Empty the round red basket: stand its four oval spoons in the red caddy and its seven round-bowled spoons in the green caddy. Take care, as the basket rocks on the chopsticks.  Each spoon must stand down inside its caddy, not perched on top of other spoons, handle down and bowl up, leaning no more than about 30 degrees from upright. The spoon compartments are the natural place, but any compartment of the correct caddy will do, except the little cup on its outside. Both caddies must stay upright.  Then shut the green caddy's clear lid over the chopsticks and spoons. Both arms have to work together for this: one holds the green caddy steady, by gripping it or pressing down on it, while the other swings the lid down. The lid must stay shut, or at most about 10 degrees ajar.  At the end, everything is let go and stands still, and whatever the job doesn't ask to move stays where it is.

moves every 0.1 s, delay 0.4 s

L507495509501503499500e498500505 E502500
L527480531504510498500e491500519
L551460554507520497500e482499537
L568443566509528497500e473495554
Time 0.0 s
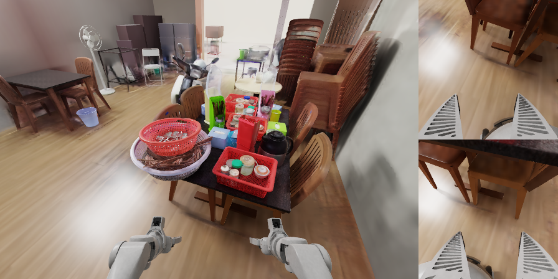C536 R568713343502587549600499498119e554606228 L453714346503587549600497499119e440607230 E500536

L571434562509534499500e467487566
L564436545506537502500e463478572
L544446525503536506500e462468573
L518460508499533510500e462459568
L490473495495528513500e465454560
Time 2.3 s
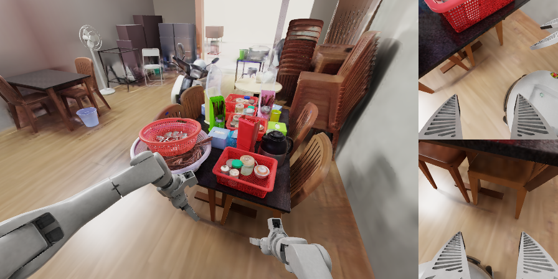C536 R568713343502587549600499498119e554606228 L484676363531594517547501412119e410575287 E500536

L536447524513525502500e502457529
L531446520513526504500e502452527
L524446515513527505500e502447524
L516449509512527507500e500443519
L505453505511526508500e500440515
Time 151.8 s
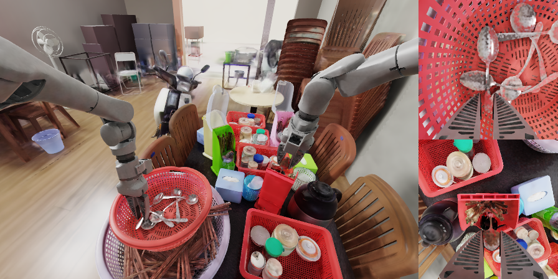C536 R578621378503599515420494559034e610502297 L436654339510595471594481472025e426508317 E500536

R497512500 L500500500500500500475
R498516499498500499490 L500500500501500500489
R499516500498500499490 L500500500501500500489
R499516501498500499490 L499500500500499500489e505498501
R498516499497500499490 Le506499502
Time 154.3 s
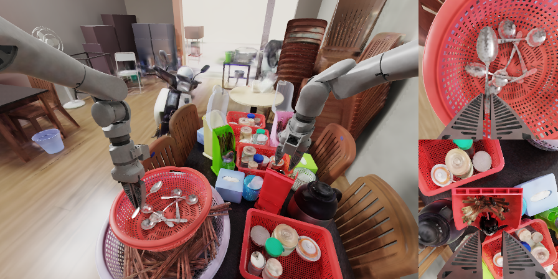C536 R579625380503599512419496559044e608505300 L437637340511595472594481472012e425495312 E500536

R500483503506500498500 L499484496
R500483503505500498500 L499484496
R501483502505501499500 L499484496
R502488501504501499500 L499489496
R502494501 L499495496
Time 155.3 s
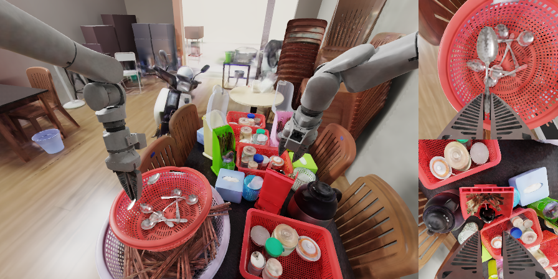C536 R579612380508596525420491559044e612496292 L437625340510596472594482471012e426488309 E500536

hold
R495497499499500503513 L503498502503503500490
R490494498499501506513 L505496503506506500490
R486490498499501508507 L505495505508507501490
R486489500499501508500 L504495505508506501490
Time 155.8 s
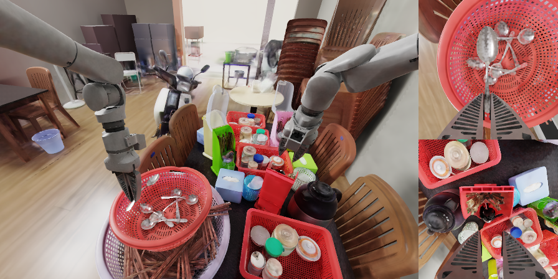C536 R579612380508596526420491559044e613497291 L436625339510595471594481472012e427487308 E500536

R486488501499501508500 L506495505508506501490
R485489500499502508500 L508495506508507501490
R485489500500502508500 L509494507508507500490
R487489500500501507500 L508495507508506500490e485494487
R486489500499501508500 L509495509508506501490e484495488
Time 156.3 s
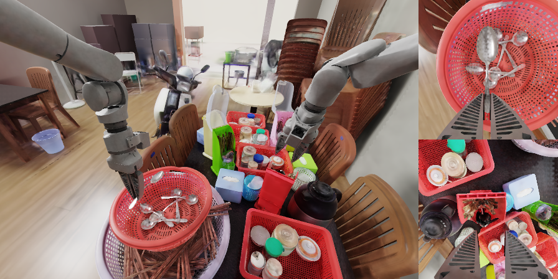C536 R575610379499597523422485561056e615498289 L439623341507598482591487460012e424481303 E500536

R485489501499501509500 L510496508508507501490
R485490500499501509500 L511496509509507501490
R486491499499501508500 L510496508508506501490
R487492500499501507500 L510495509507506501490
R487492500500501507500 L511495510507506501490
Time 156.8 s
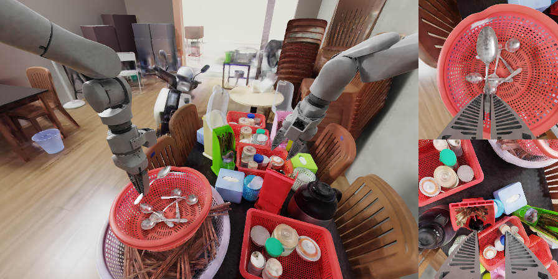C536 R569606378488597522426477563056e617499288 L444621344505600493586493449012e419477298 E500536

R486492499500501507500 L512496510508507501490e493498494
R485491499499501508500 L511496510508507501490e492499494
R488492500499501506500 L508498506505504500490
R491494501500501505500 L508497507505504500490
R489494500500501506500 L510497509506505501490
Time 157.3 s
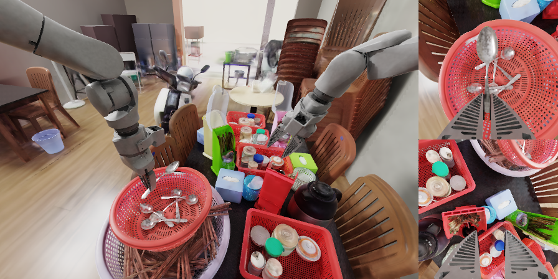C536 R564603378478595521430470565056e619501286 L450619347503600506580501440012e418474295 E500536

R486493499499501507500 L512496509507506501490
R487493499499501507500 L512497510507506501490
R489493500499501506500 L511497509506505500490
R489493500500501506500 L511497509506505501490
R488494500500501506500 L512496509506505501490
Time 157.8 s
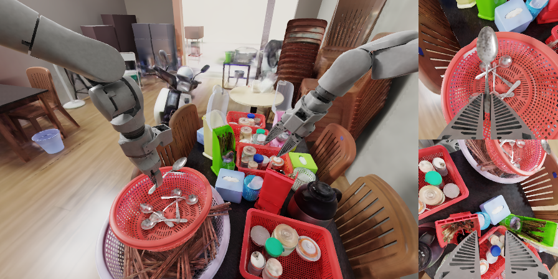C536 R559600377469593520435464567056e620503285 L455618351504599516574508433012e416473293 E500536

R487494499499501507500 L512497509507506501490
R487494499499500507500 L512498509507506501490
R489494500500501507500 L513497508506505500490
R492495500500501505500 L508498506504503500490
R491495499499500504500 L508499506504504501490
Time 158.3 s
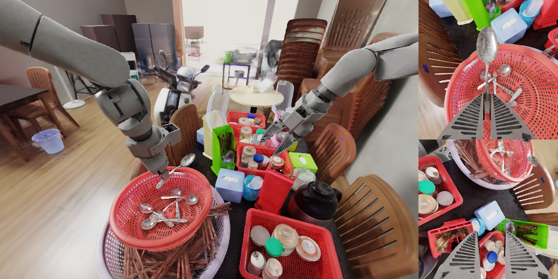C536 R554598377460590519440459569056e621505284 L462616355505596527567517428012e417472293 E500536

R489495499499500505500 L510498508505505501490
R489495500499501506500 L512498508506505501490
R489494500500501507500 L512498508506505501490
R489494500500501506500 L513498508506506501490
R492495500500501505500 L510499506504504501490
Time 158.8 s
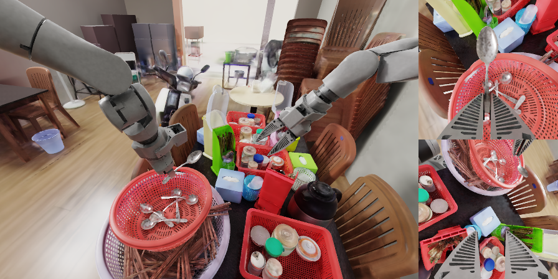C536 R551597376454587519444455569056e622507284 L467614358506594534562523425012e417472293 E500536

R491495500500500505500 L510499505504504500490
R489494499499500506500 L511498507505505501490
R488494500499501506500 L512498508505505501490e507499504
R489495500500501506500 L513498508506505501490
R489494500500501506500 L513498508506505501490
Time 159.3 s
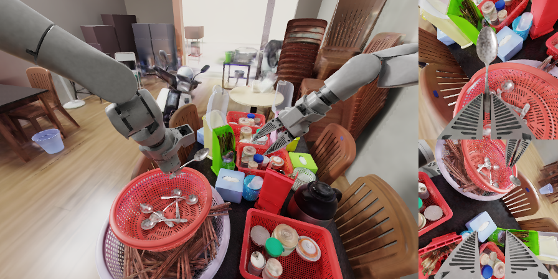C536 R547595376447583519449451571056e623509283 L472613362508590542556530423012e419473294 E500536

R490495499499501505500 L510499505504504500490
R490495499499501505500 L510499506504504500490
R489495499500501506500 L511498508505505501490
R488495499500501507500 L513498508506505501490
R488494499499500507500 L513498508506505501490
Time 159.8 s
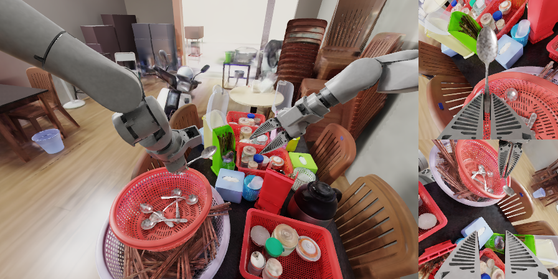C536 R543594375441579519454448572056e623511283 L478612365511586549549538422012e422473296 E500536

R489494499499500507500 L513499507506506501490
R493496500500501504500 L510499505504504500490
R492496501500501504500 L509499504504504500490
R491496501500501505500 L510498507505505501490
R490496500500501506500 L511499506505505501490
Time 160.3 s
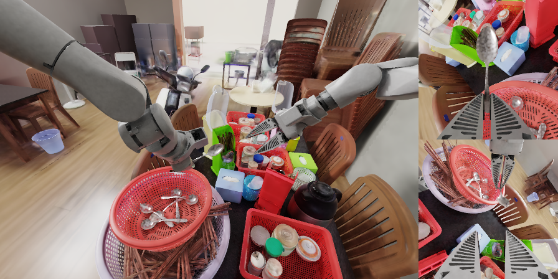C536 R539593374434573518460446574056e624514282 L484610369515581556543546422012e424474298 E500536

R491495500499501506500 L510499505505504501490
R491495500499501505500 L510499505504504500490
R493496501500501504500 L509499504504504500490
R493496501500501504500 L507499504503503500490
R493496500500500504500 L506501503503503501490
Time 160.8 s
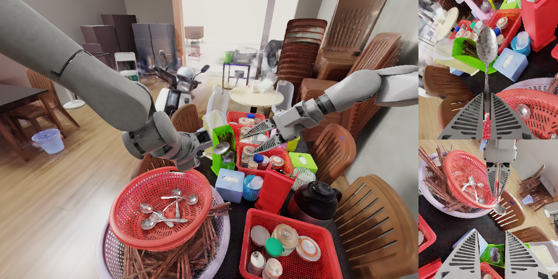C536 R535593374430569519465443575056e624516282 L489609372518577561537553423012e425476300 E500536

R493495499500500504500 L506500504503502501490
R494495501500501504500 L505500503503502501490
R494496501500501504500 L505499504503502500490
R494496500500500503500 L505499503502502500490
R494496500 L504500502502502500490
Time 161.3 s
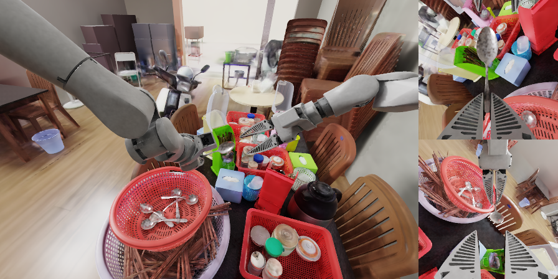C536 R533592374426564519469442575056e625517282 L493608374522573565532558425012e427477302 E500536

R495495501500500503500 L503500503502502500490
R495495501500500503500 L502501502501502501490
R496496501 L502500501501502501490
R496496502501501502500 L502500502
R496496502 L502500502502501500490
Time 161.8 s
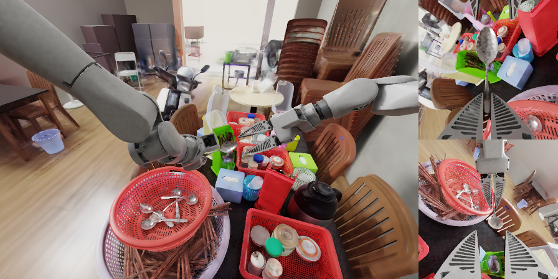C536 R531592373424562519471442576056e625518282 L495607375524570567530560426012e428478303 E500536

R498497501500500502500 L502500503
R498498501 L502501502501501500490e506499501
R497497501500500502500 L502501502501501501490e506498501
R497498500 L502499503502502501490
R497497500 L502498503
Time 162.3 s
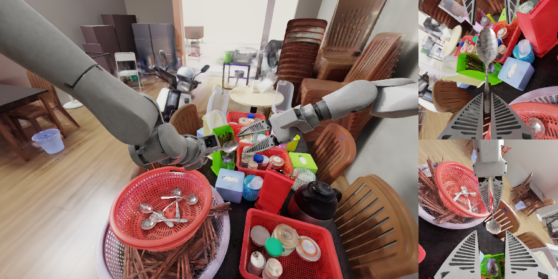C536 R530592373422560519473441576056e625519282 L497607376525569568529562427012e429478304 E500536

R497496501500501502500 L500500502
R497496501 L501500502502501500490
R497497502500501502500 L501500503
R497498501 L501501501
R498498501
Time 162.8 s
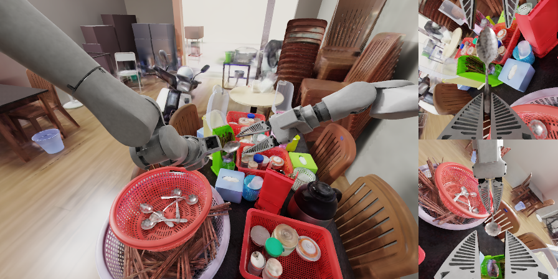C536 R529592373422559519474441576056e625519282 L498607376526568569527563427012e430478304 E500536

R499498501
R499498501
R499498501
R499498501
hold
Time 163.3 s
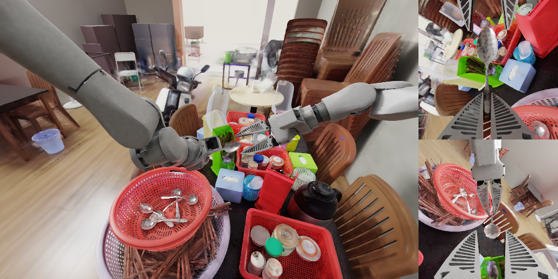C536 R528591373421558519475441577056e625520282 L498607377527567570526564428012e430479305 E500536

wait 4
R495503501
R490506502
R488510502
R488511502
R488512502
R489512502
R492510502
R497506501
R501504501
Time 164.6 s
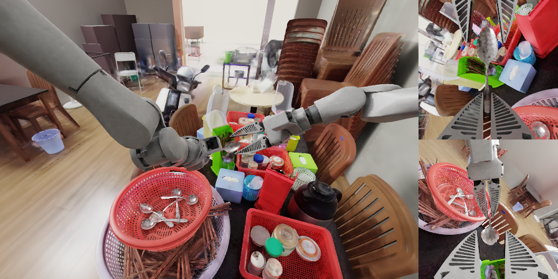C536 R523593375420557520476440577056e623520285 L498607377527567570526564428012e431479305 E500536

R502502501500501499460
R502502501500500499460
R501502500500500499462
R501502500500500499466
R501501500500500499466
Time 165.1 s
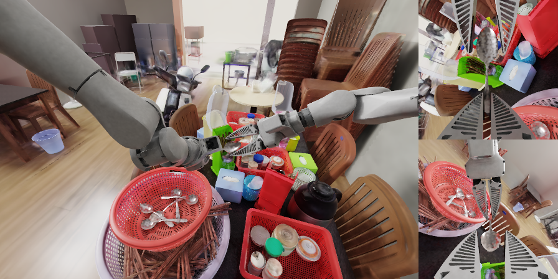C536 R520596375420557520476441577047e622521287 L498607377527567570526564428012e431479305 E500536

R502501500500500499466
L500500500500501500515
L500500500500501501515
L500500499500500500514
L500500500
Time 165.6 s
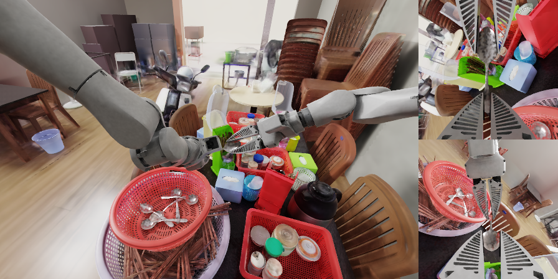C536 R520596375421557520476441577035e622520287 L498607377527566570526565428012e431479305 E500536

hold
hold
hold
R503498499 L498496496
R507496499 L497492491
